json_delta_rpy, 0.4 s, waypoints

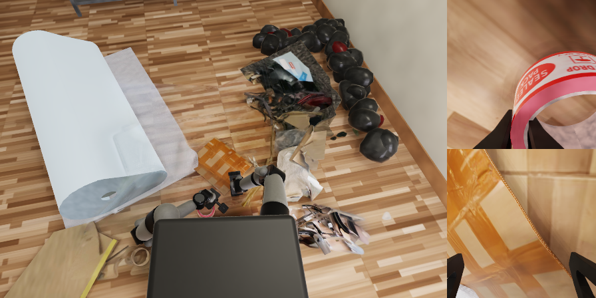R 421 -83 66, 54 8 -84, -83 -11 -54, 89. L 303 53 40, 0 0 -100, -77 64 1, 12. Camera -121 2 1422, 49 -2 -87, -3 -100 1

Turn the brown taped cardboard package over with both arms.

{"right": {"position": {"x": 2.8, "y": 22.2, "z": -24.1}, "rotation": {"roll": -0.1, "pitch": 1.2, "yaw": 0.4}}, "left": {"position": {"x": 34.6, "y": 53.9, "z": 53.4}, "rotation": {"roll": 0.0, "pitch": 0.0, "yaw": -3.1}, "grip": 0.00}}
